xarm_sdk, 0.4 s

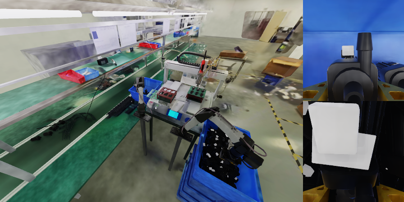R -122 -570 268, 12 -4 -99, -4 -100 4, 40. L 425 580 127, 11 41 -90, 99 2 13, 40. Camera -639 -262 1052, 66 38 -64, 50 -87 0
right.set_servo_cartesian([-122.1, -570.5, 268.4, 177.8, -7.1, -1.8])
right.set_gripper_position(359)
left.set_servo_cartesian([425.5, 580.2, 127.4, 172.1, -24.2, 94.2])
left.set_gripper_position(357)

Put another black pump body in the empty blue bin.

right.set_servo_cartesian([-120.4, -565.6, 237.5, 181.4, -9.4, -1.8])
right.set_gripper_position(254)
left.set_servo_cartesian([415.2, 566.5, 93.4, 176.9, -23.0, 92.3])
left.set_gripper_position(248)
